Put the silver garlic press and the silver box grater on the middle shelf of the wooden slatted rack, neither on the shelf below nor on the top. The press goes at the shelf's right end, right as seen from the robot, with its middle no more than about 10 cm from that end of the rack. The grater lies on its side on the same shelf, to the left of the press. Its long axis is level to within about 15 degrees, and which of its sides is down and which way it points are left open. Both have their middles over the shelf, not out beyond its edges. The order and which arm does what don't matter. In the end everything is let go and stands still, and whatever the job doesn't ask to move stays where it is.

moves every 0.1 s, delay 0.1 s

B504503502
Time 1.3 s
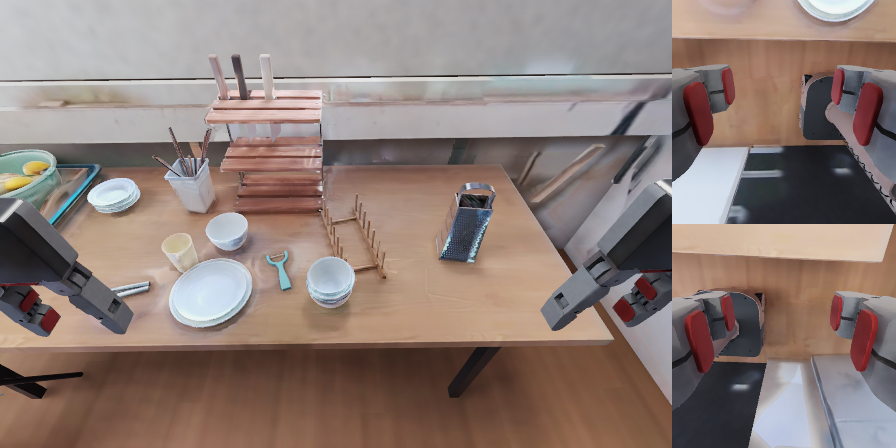C545 R603620314498600498600502504103e627567295 L396626314501600501600499500103e373573290 E500545

B508506504
B512509505
B514512505
B515513506
B515513506
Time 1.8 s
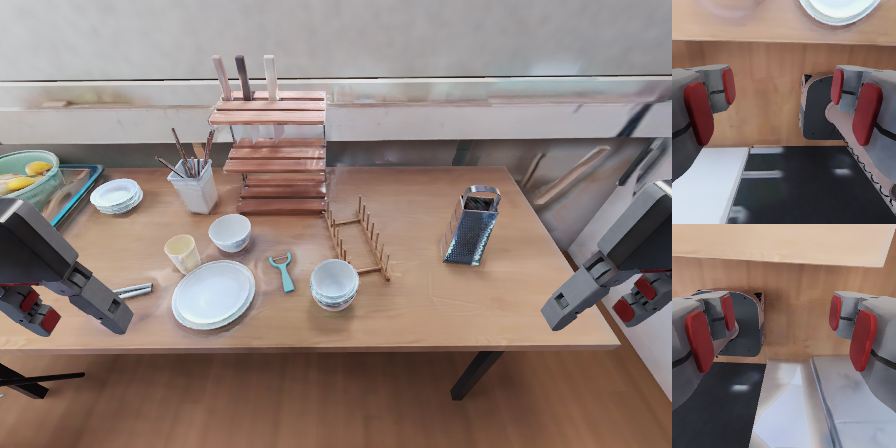C545 R604614314498600498600502504106e628561293 L396621313502600501600498499106e374568289 E500545

B515513506
B515512507
B515512507
B515512507
B516512507
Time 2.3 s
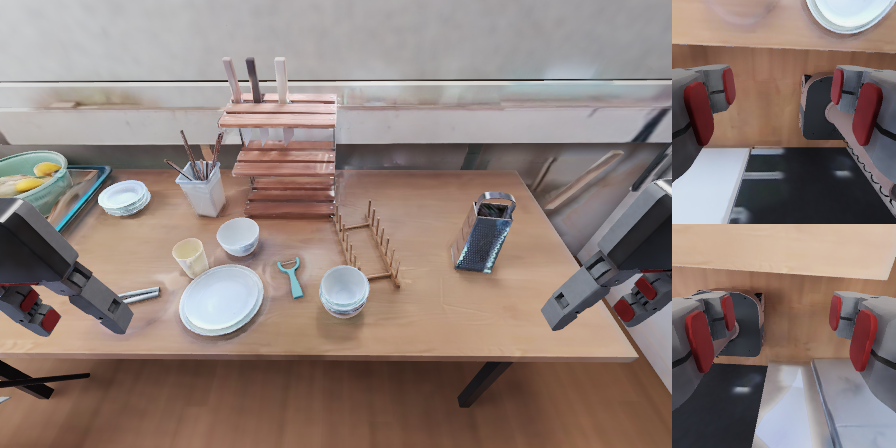C545 R602617316498600498600502502106e626565295 L394624318502600501600498498106e371571294 E500545

B516513506
B516513506
B515513506
B515513506
B515512507
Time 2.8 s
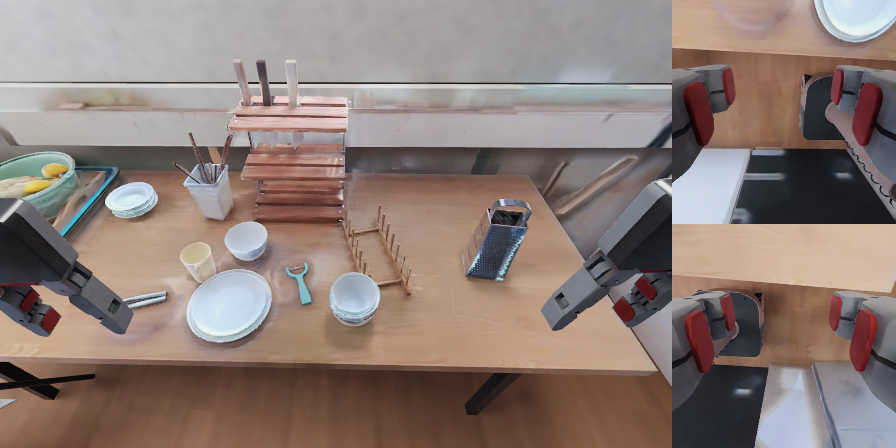C546 R599622318498600498600502504106e623569298 L391629317502600501600498500106e369576292 E500545

B515512507
B515512507
B515513507
B515513506
B516513506
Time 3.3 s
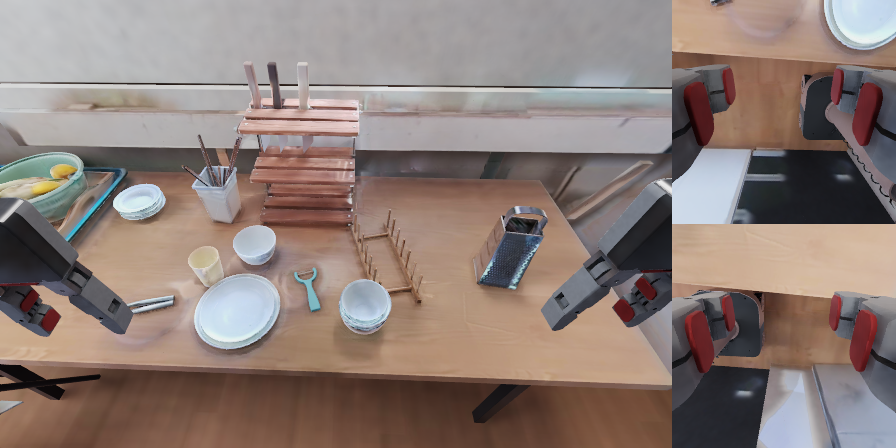C545 R599617315498600498600502503106e623564295 L391623316502600501600498499106e369570292 E500545

B516513506
B516512506
B516512507
B515512507
B515512507
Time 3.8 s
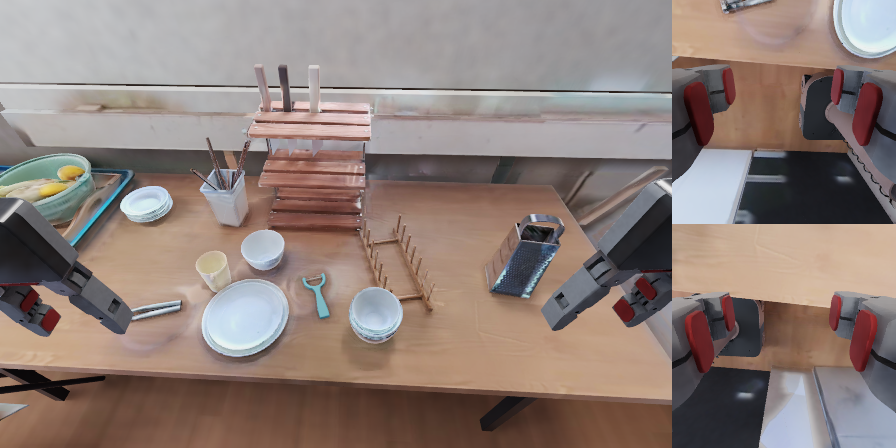C545 R602617315498600498600502503106e625564295 L394623315502600501600498499106e371570291 E500545

B515513507
B515513506
B515513506
B515513506
B516512507
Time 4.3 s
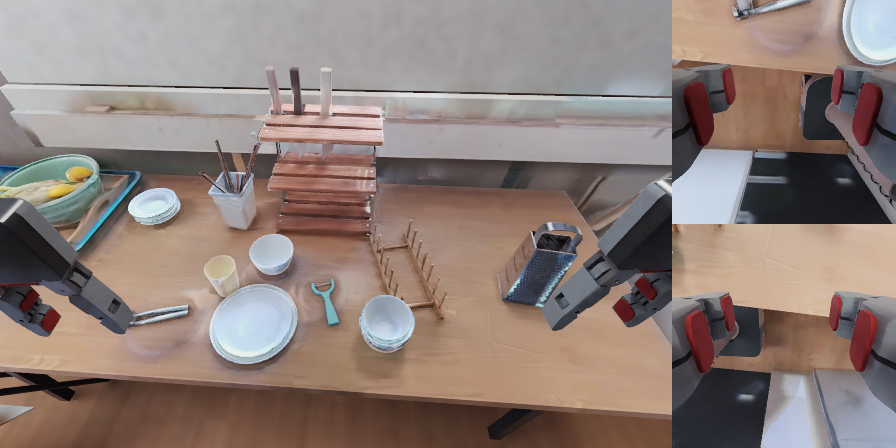C545 R599618312498600498600502503106e623565292 L391624312502600501600498499106e369572288 E500545

B516512507
B516512507
B515513506
B515513507
B515513507
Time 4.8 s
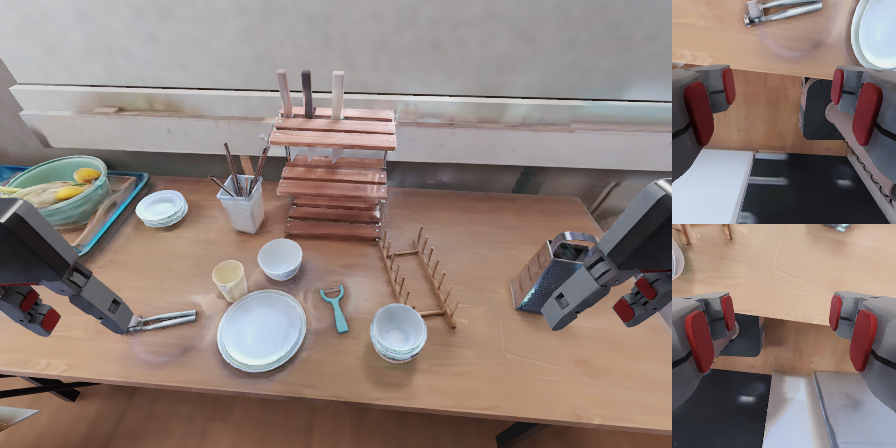C545 R602618317498600498600502503106e626565297 L395625317502600501600498499106e372572293 E500545

B515512506
B516512506
B516512506
B516512507
B516513507
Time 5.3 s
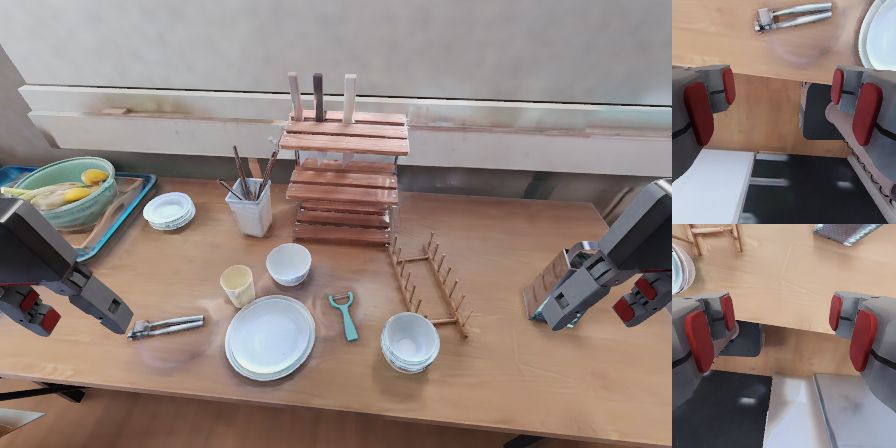C545 R602620317498600498600502502106e625567297 L394626319502600501600498499106e371573295 E500545

B515513507
B515513507
B515513506
B515512506
B515512506
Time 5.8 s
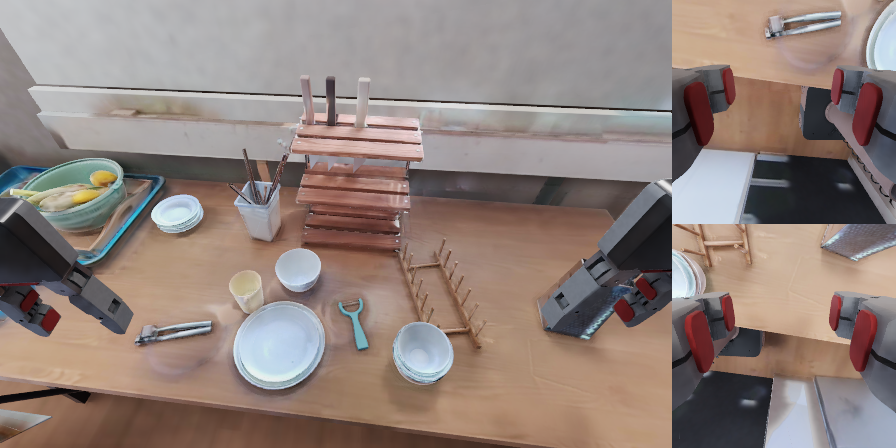C545 R601617318498600498600502503106e625564297 L393624318502600501600498499106e371571293 E500545

B516512506
B516512507
B516512507
B516513507
B515513507
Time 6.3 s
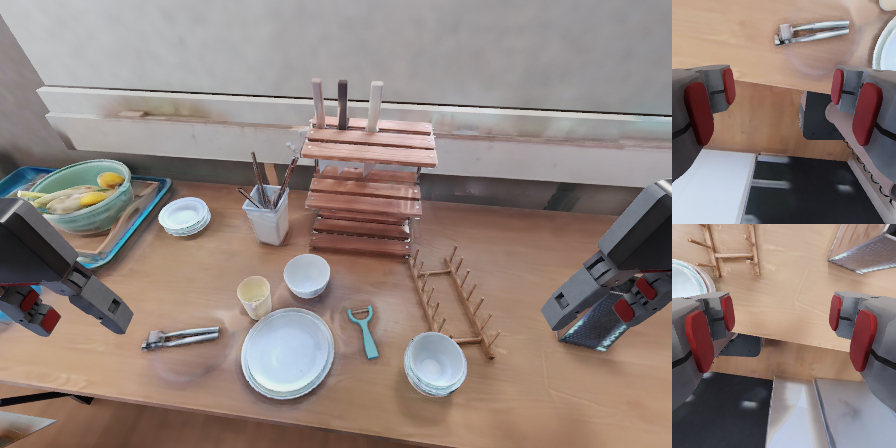C546 R602620319498600498600502503106e626568298 L394627320502600501600498499106e371574296 E500545

B511510505
B507506503
hold
hold
hold
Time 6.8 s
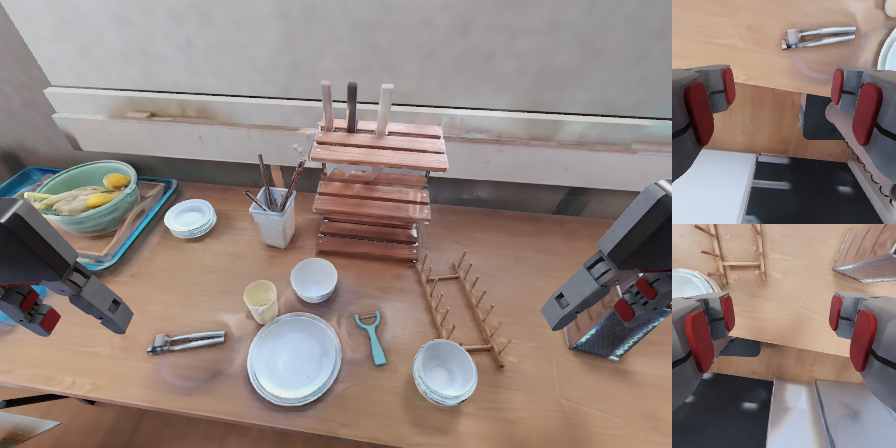C545 R606622314498600498600502503106e630568294 L398628315502600501600498499106e375576291 E500545

hold
R505499503500504500500 L501505501501502499500
R510498506501508499500 L502509503503505498500
R507498503500505499500e516489494 L501506502502503498500e482499491
R507498503500505499500e520486492 L501508502501504498492e477497489
R514498505501509499500 L498511503502506498492
R514497506501510499500 L500513503503506498500
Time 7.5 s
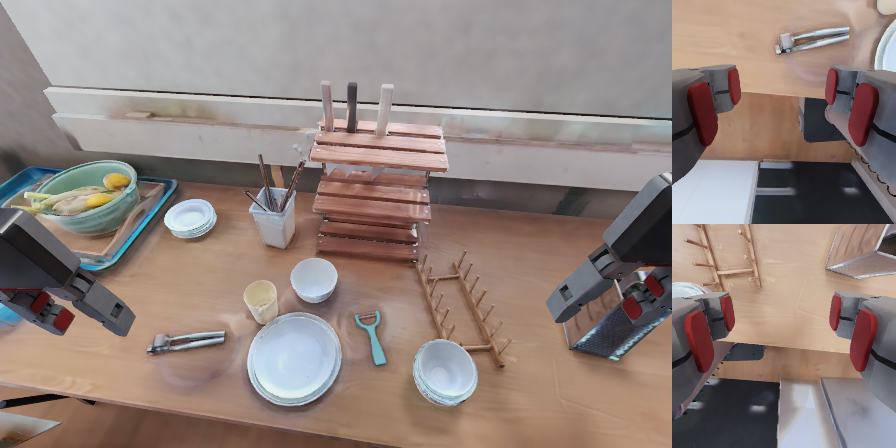C545 R610621316499600499600501491106e636564291 L399632317506600505599495490098e368578287 E500545

R512497506500508499500 L502511503503505498500
R511498506500508499500e513487493 L502511503503506497496e487508488
R512498506501509499500e516486491 L502513503503506497494e486510486
R515497505501510498500 L500513503503506498500
R512497505500509499500 L501512503503506497500
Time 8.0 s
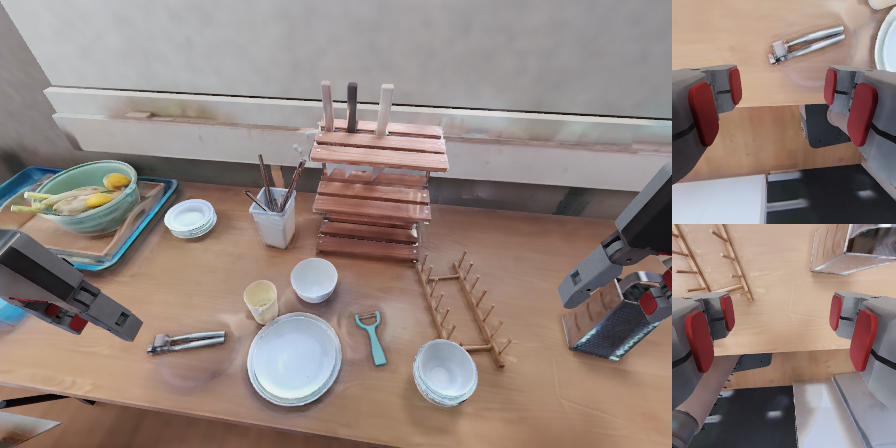C545 R616619320501600501597499474106e641560288 L400639319512599510597491478091e364584281 E500545

R511497505500508499500 L501512503503506497496
R512497506501509499500 L502512503503506498494
R513497506501509499500e507492495 L502513503503506497500
R511498505500508499500e506491496 L502512503503506497500
R512497505500510499500 L502512503503506497500
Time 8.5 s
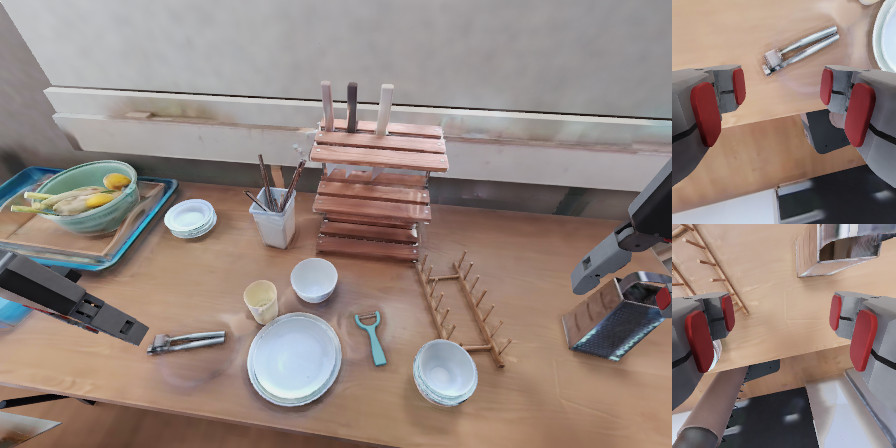C545 R622618323503600501591498459106e642557287 L401645321519597514593487466087e361590275 E500545

R512497506501511499500 L502513503503507497500
R513497506501511498500 L501513504504508497500
R508499504500507499500 L501508502502505498500
R506499504501510499500 L501508501503506497493
R509498504501515498500 L502510503506511495500
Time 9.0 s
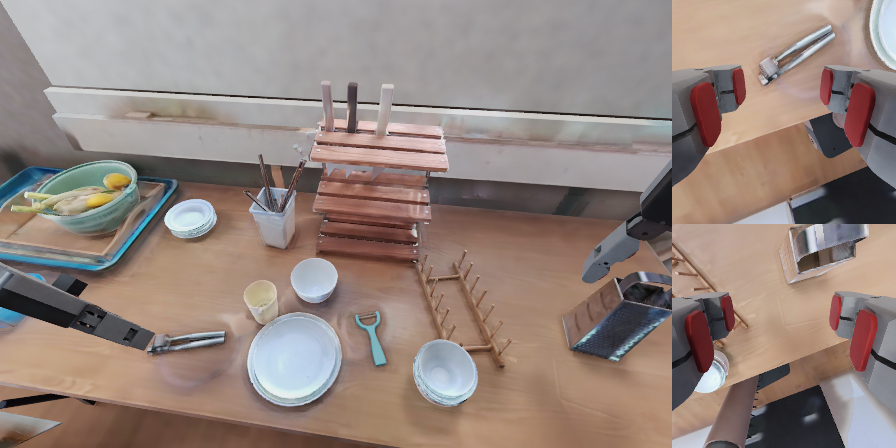C545 R628617325506600502581496442106e643555287 L403650323526595518586485452074e360596268 E500545

R510497505501517498500 L501512502506512494500
R509497505501517498500 L501511502505512494500
R510498505501517498500 L501511503506512494496
R510498505501517498500 L501511503506512494495e504512487
R510498505501517498500 L501511502505512494500e504510490
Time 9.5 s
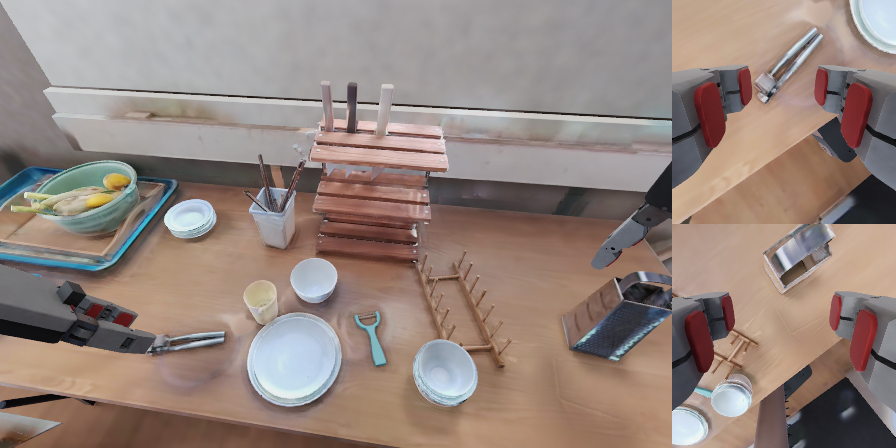C545 R633616328510599501558495419106e642553288 L403656325541589521570484431074e359602259 E500545

R509497505501517498500 L502510503506512494500
R509497505501517498500 L501511503506512494496
R510498505501518498500 L502511503506512494500
R509498505501517498500 L502510503506511495500
R508498505501515498500 L501509503505510495500
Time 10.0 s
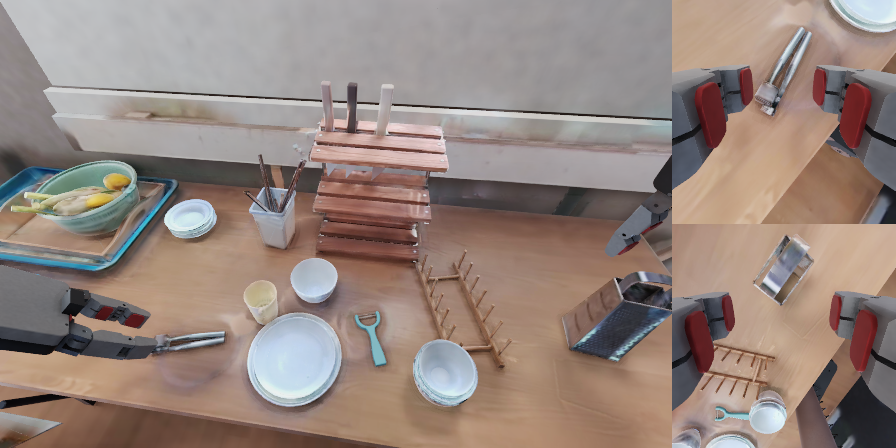C545 R639614331514599499528495404106e640551289 L404661327555581520550487414070e359605256 E500545

R506499503501510499500 L501506502503507496500
R505499503501509499500 L501505502503507497500
R506498503501511499500 L501506502504508497500
R506498503500510499500 L501506502503507496500
R503499502500506499500 L501504501502504497500
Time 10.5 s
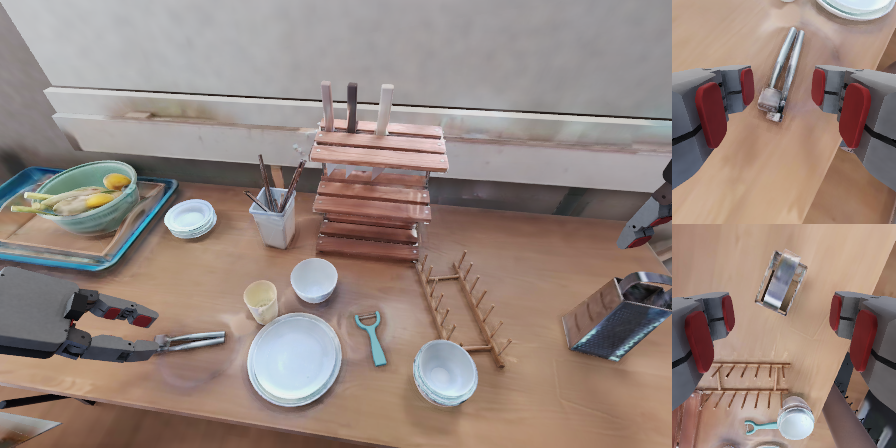C545 R642613332516599498508496400106e638549290 L405665328563576516536490407070e359603258 E500545

R502499502501506499500 L501503502502504498494
R504499502501508499500 L501504502503506498493
R504499502500507500500 L501504502503505498500
R504499502500507500500 L501504501502505498500
R504499502500506499500 L500503501502504498500
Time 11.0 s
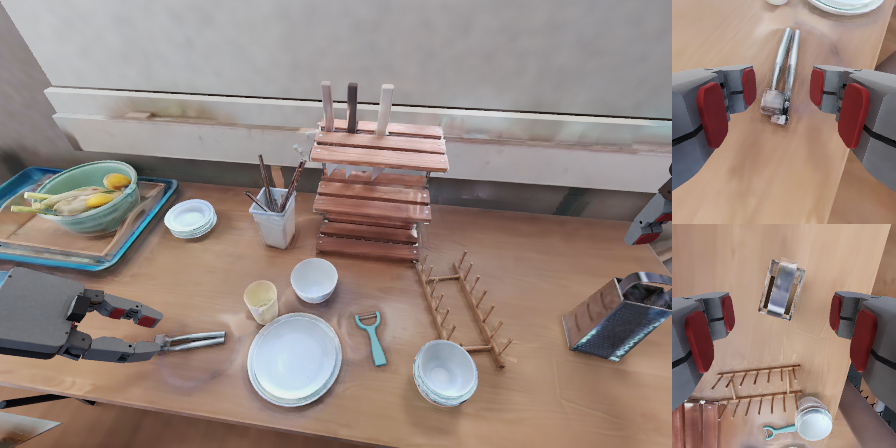C545 R644613333517599497496497400106e636548290 L405667328567573514527493404060e359601260 E500545

R503500501500505499500 L501502502502504498500
R502499501501505499500 L501503501502504498500
R502499501501505499500 L501502501501503498500
R502500501500504500500 L500502501501503499500
R502500501500503500500 L500502502501503499500
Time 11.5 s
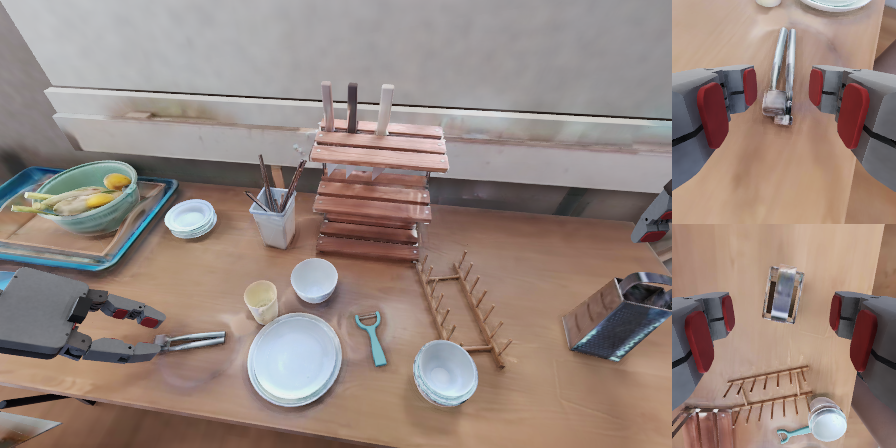C545 R645613334518598496486498401106e635546291 L405668329570570512520496402063e359598264 E500545

R502499501500503500500 L501502501501502499500
R502499501500504500500 L501501501502502499500
R502499501500504499500 L500502501502503499500
R502500501500503499500 L501502501
R502500501500503500500 L501501501501502499500
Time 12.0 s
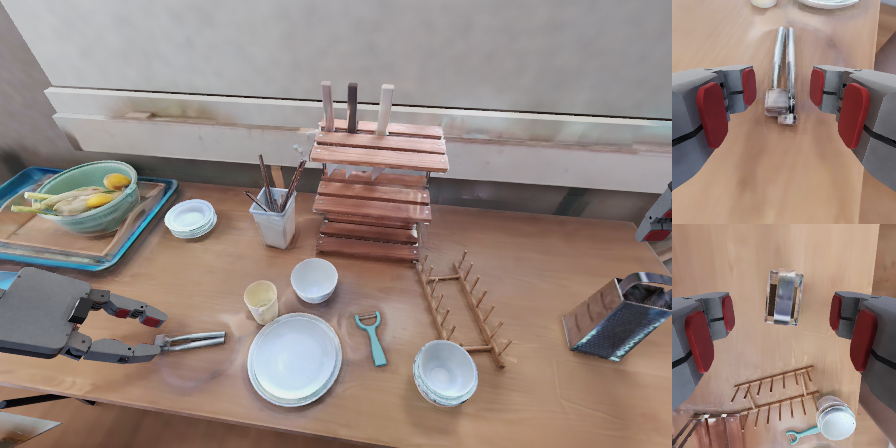C545 R646612335518598495480498402106e634545291 L405669330572569510516498401060e359596267 E500545

R502499501501504500500 L500501501501503498500
R502499501501504499500 L501501501
R502500501500503499500 L501501501501502499500
R502500501500503500500 L501502501502503499500
hold
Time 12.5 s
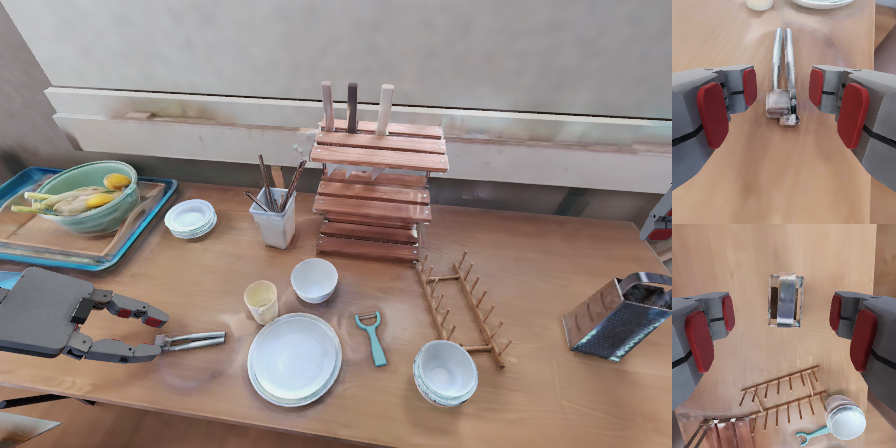C545 R647612335519598494474499403106e633544291 L406670330574567508511500401063e359593271 E500545

hold
hold
hold
hold
hold
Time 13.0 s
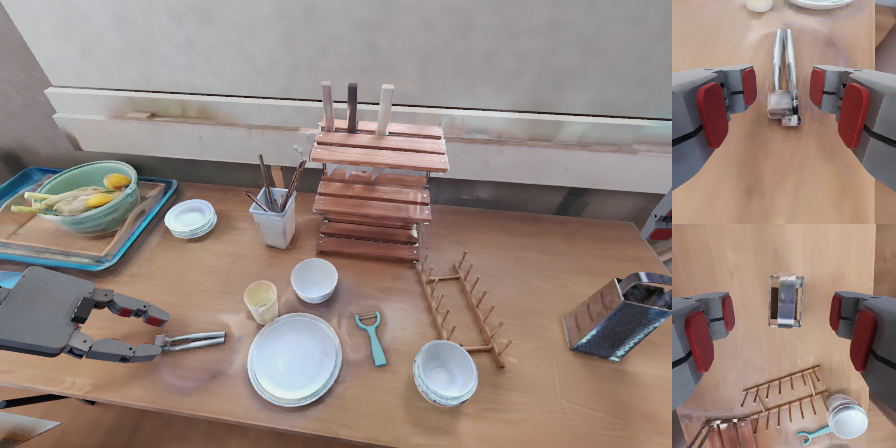C545 R647612335519598494474499404106e633544291 L406670330574567508511500401060e359592272 E500545

hold
hold
hold
hold
hold
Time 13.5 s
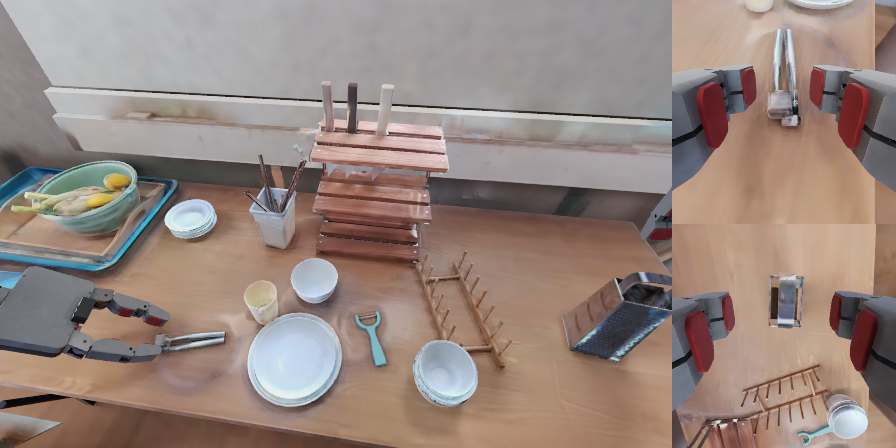C545 R647612335519598494474499404106e633544291 L406670330574567508511500401063e360592272 E500545

hold
hold
hold
hold
hold
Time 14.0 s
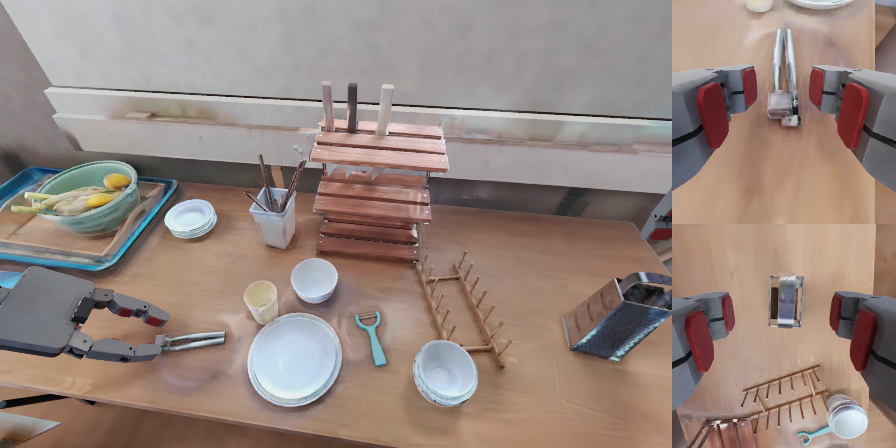C545 R647612335519598494474499404106e633544291 L406670330574567508511500401061e360592272 E500545

hold
hold
hold
hold
hold
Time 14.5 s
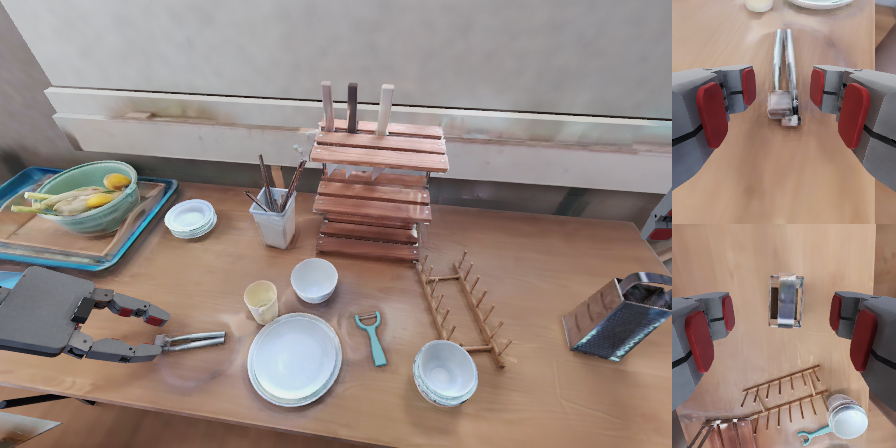C545 R647612335519598494474499404106e633544291 L406670330574567508511500401062e360592272 E500545

hold
hold
hold
hold
hold
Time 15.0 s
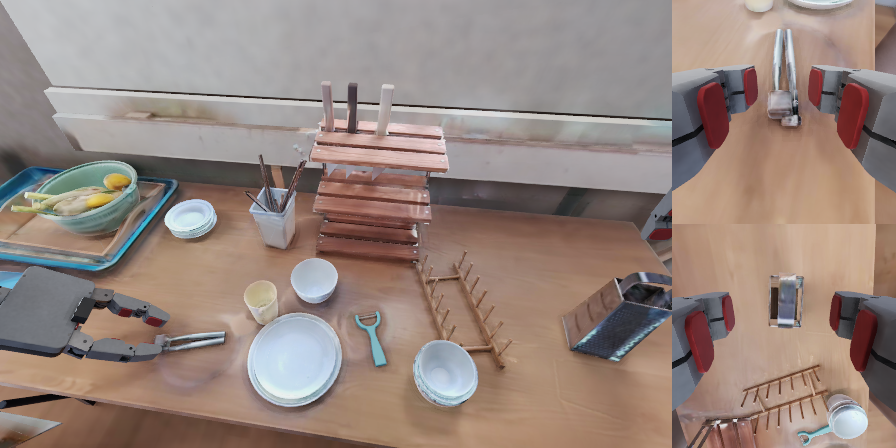C545 R647612335519598494474499404106e633544291 L406670330574567508511500401063e360592272 E500545

hold
hold
hold
hold
hold
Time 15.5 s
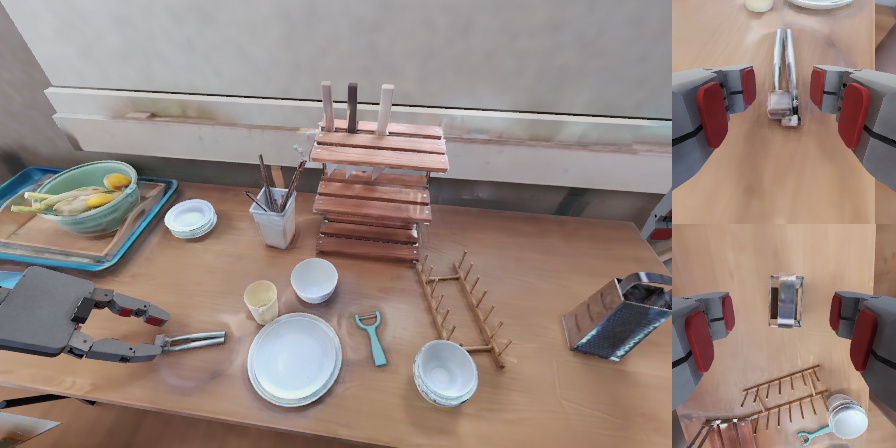C545 R647612335519598494474499404106e633544291 L406670330574567508511500401062e360592272 E500545

hold
hold
hold
hold
hold
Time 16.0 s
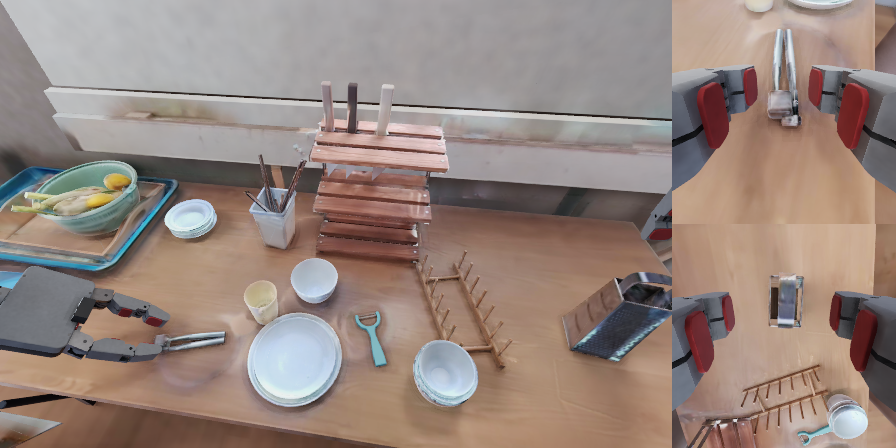C545 R647612335519598494474499404106e633544291 L406670330574567508511500401062e360592272 E500545

hold
hold
hold
hold
hold
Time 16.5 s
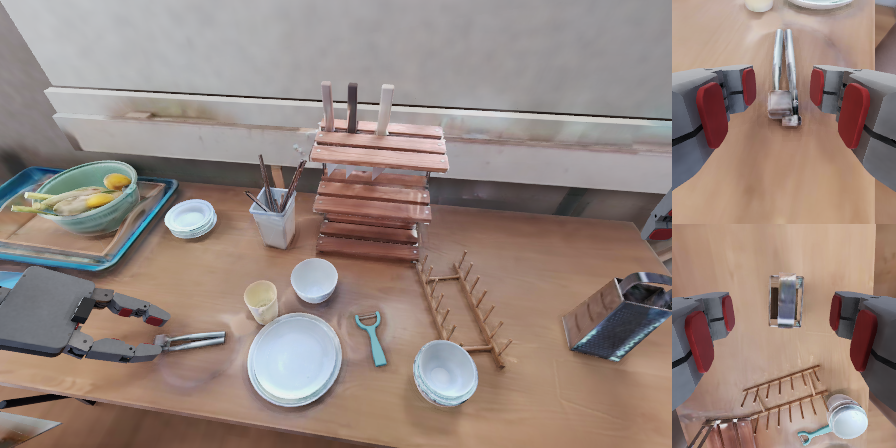C545 R647612335519598494474499404106e633544291 L406670330574567508511500401061e360592272 E500545

hold
hold
hold
hold
hold
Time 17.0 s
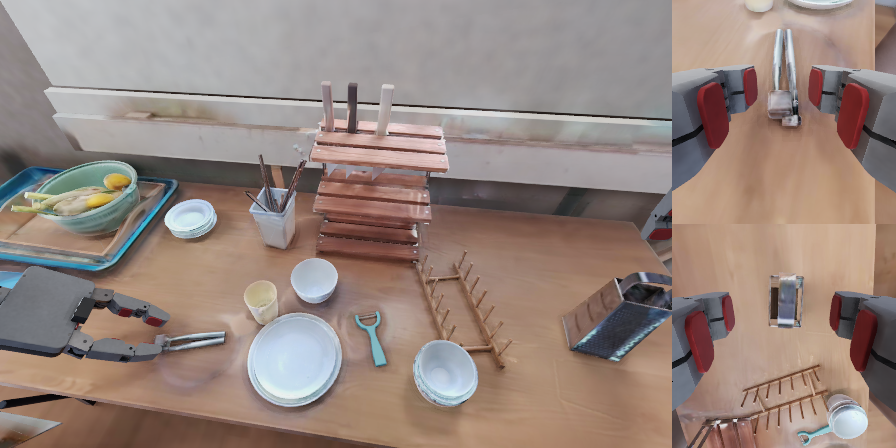C545 R647612335519598494474499404106e633544291 L406670330574567508511500401063e360592272 E500545

hold
hold
hold
hold
hold
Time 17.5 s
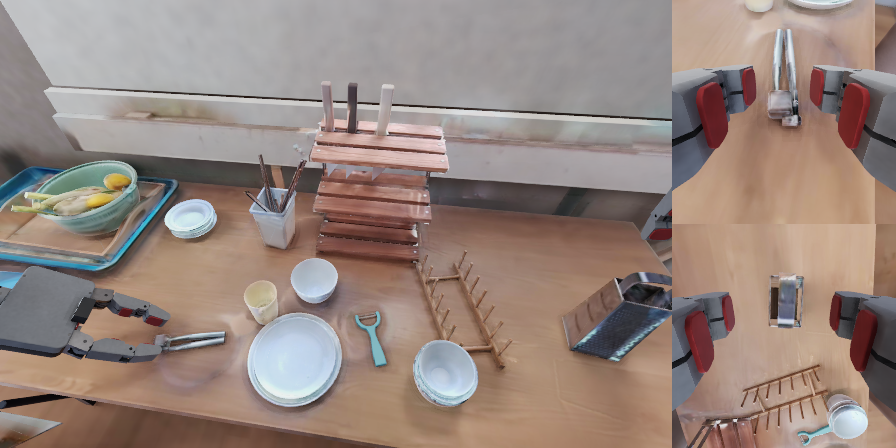C545 R647612335519598494474499404106e633544291 L406670330574567508511500401061e360592272 E500545

hold
hold
hold
hold
hold
